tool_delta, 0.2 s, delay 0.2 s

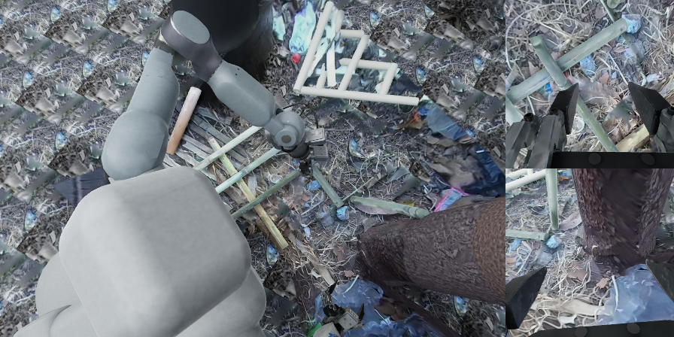R 298 1131 -116, 54 56 63, 75 3 -66, 101. L 195 1154 279, 35 92 -17, 3 -19 -98, 53. Camera 1352, 0 97 24, 100 0 0

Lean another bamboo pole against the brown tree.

L456471493508485482501
